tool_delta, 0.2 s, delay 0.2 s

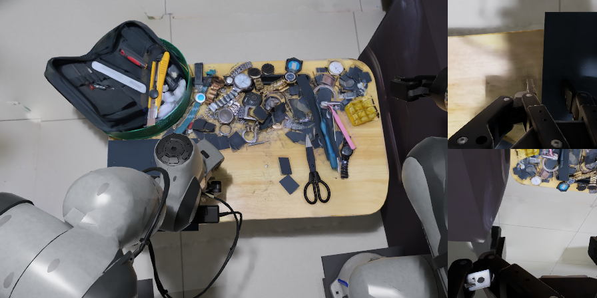R 347 805 329, -5 86 50, -99 3 -15, 88. L -69 1204 177, 6 99 -11, -100 6 -1, 33. Camera 1222, 0 97 24, 100 0 0

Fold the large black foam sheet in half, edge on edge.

L498500506500500500499
